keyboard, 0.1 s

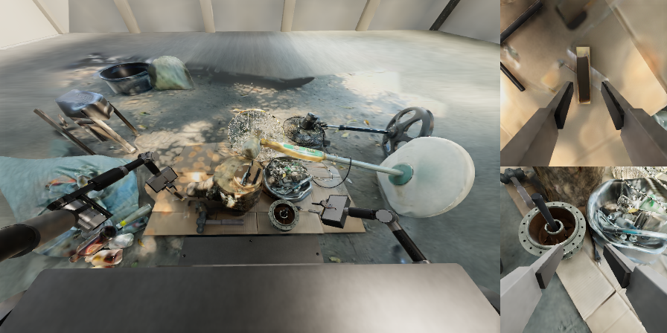R 337 741 298, -57 71 41, 58 0 82, 45. L -523 845 455, 20 96 -18, -59 -3 -81, 31. Base. Camera 959, 0 79 62, 100 1 0

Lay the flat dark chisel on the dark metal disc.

R> d1 f1 x1 L> f1
